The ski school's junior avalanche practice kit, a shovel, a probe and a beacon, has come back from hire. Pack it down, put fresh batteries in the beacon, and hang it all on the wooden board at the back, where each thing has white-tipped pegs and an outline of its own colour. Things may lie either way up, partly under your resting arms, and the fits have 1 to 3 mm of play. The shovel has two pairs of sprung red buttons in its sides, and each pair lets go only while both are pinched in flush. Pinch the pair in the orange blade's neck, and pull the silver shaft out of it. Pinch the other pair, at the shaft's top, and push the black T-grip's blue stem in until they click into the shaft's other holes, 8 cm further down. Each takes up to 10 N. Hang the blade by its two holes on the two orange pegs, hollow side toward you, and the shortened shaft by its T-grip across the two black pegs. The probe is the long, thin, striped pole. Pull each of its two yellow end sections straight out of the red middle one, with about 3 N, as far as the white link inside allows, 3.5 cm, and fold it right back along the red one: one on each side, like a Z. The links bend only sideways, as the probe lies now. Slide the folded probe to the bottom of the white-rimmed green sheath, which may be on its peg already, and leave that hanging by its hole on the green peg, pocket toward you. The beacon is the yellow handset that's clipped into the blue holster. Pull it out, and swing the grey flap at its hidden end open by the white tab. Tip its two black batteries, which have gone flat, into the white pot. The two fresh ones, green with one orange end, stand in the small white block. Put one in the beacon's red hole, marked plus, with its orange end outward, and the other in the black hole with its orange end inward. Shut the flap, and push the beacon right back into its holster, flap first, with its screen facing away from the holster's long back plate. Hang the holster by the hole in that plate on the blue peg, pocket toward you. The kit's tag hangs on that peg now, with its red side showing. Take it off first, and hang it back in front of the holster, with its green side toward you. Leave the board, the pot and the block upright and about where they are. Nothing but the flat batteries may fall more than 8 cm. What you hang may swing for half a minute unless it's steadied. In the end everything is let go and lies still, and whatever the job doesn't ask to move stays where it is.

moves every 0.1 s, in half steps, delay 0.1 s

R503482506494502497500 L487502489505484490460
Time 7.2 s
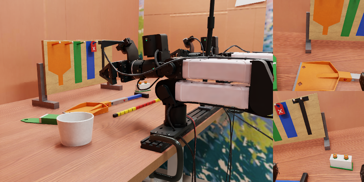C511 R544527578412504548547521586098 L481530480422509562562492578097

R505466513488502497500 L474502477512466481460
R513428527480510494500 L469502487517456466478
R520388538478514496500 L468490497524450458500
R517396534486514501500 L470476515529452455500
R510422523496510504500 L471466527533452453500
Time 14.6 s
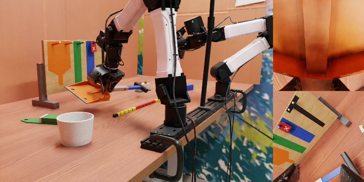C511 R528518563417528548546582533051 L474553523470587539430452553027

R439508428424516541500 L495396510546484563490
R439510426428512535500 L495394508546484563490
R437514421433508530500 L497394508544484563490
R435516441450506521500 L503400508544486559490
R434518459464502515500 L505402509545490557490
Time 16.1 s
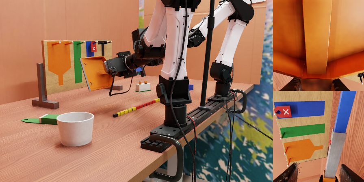C511 R505525546412531537527595486051 L478534529431532565472406518027

L495472506508498503490
L497480508
L497484508
L499486508
L499492506
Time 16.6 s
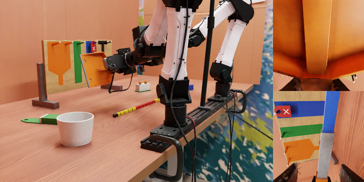C511 R505525546412530537528595487051 L478531529430530565473405515027

L500496502
hold
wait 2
R497510494494490499500
R491520489490480501500
R480536500490478501500
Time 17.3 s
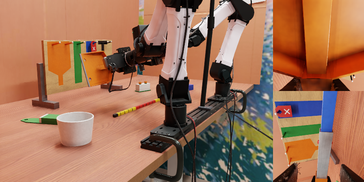C511 R503523546411528535524596485051 L478530529431529566474405515027

R475560512492480495500
R468578517499488488500
R464574517502492484500
R469556511501496488500
R469530509501498494500
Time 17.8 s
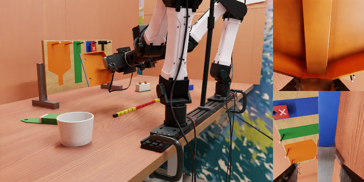C511 R496531551409529531525595482051 L478530529431529566474405515027

R472510503
R478508502
R488512501
R494512499
R496510498
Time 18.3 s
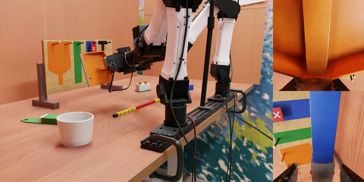C511 R492531553409528531524595482051 L478530529431529566474405515027

R496510496
R496510496
R498510496
R498510496500498496460
R498508496500498498460
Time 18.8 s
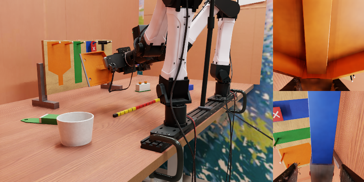C511 R491531553409529530524595482029 L478530529431529566474405515027

R498506496500500498471
R500506498500500498479
R500504498500500498479
R500504498500500498479
R507506513502508498490 L489502491498494500490
R511508529504516496490 L478504480498488502490
R519514552507526495490 L465506464494478503490
R529520573509536491490 L453512449491470505490
R537526594511544489490 L440514434489462507490
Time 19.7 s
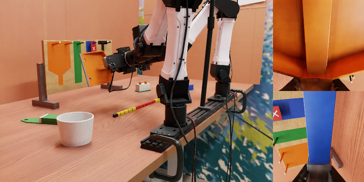C511 R491531552409529530525595482022 L478530529430529565473405514027

R545532613513554487490 L429520421485454507490
R552536626515560487490 L422522412485448509490
R558540640517566486490 L415522403483444508490
R566540649518570484490 L413524401483442510490
R565538633520564484490 L434526415483450508490
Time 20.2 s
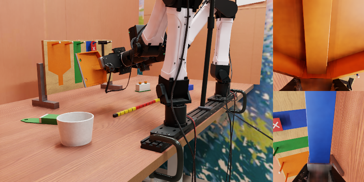C511 R494535566418532548526595481022 L468530520418527550474404511027

R547518577513540491490 L462534442481468504490
R537512552511528495490 L469542451480474500490
R528512539506516497490 L476546461480486498490
R523512528502508496490 L483546472482494496490
R519508510498492498490 L498542480485510492490
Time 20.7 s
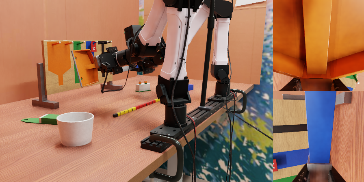C511 R497537576428532562527595482022 L462528514411525539476403508027

R517504494494480499490 L513542487487522491490
R515494475494470503490 L529536495489532491490
R508476463493464511490 L540540500489538489490
R503470454493462513490 L544544504487540489490
R503474454491462511490 L546546507487540489490
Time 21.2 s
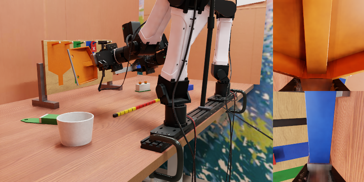C511 R498537573419534548529594482022 L464525515419524553475403506027

R504474456491464511490 L546546507489538491490
R506474458493466511490 L544546504489536491490
R511478473495476510490 L531550495487524493490
R514480485497486510490 L519550488484514494490
R515486495499494508490 L514556483482508494490
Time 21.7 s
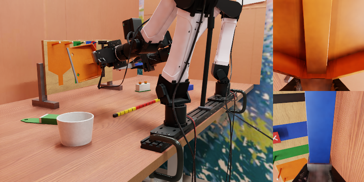C511 R497534567410532531528594482022 L469522518429522567475403505027

R514488497501496506490 L510560483480506494490
R514490499 L508562483480504494490
R514490499 L508562485480504494490
R516490500 L508562485480502494490
R516490502 L508562483480502494490
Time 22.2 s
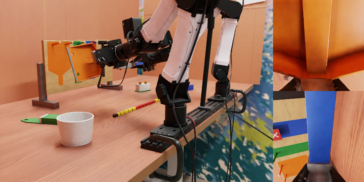C511 R497534566410531529527595482022 L470523517430523568475403507027

R512492501 L505550486484502496490
R506494501 L503530492490502497490
L502516498494500499490
L500510500
L500510500
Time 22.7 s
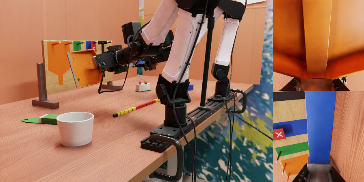C511 R499533567409529530525595483022 L470528515431528567474404513027

L502508500
L502504502
hold
hold
hold
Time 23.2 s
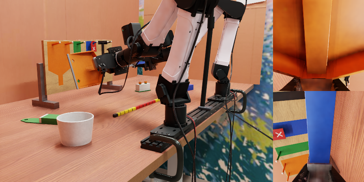C511 R499533566409529530525595483022 L471530515431529566473405514027

L498496500
L498496500
R496494498517498496490 L494498497487502513490
R493488493535494491490 L489500493471504525490
R485472484558488488490 L481502490454508540490
R476458474572484487490 L477504488443510551490
R467442465579480490490 L472500483436510554490
